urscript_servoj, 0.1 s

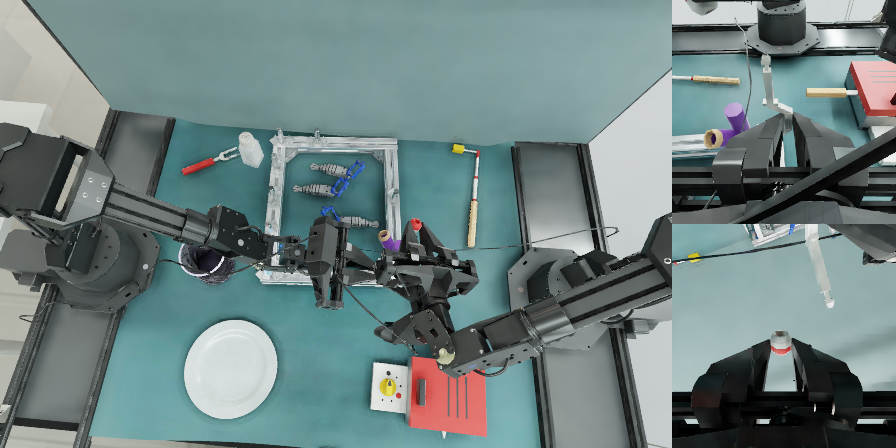R joints 27 3 26 -64 93 -37, 46 -137 232, 92 14 -36, -2 95 32, 19. L joints 0 17 29 0 -29 2, -7 -82 143, -2 -95 -31, -100 2 0, 6. Camera -175 -21 802, 36 2 -93, 7 -100 1
servoj([0.4669, 0.0577, 0.4590, -1.1170, 1.6171, -0.6395]) # right
rq_move(188) # right
servoj([0.0063, 0.2998, 0.5049, -0.0006, -0.5096, 0.0299]) # left
rq_move(233) # left

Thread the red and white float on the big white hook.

servoj([0.5218, 0.0822, 0.4693, -1.2558, 1.6512, -0.7141]) # right
rq_move(242) # right
servoj([0.0105, 0.2934, 0.5139, -0.0009, -0.5160, 0.0346]) # left
rq_move(255) # left
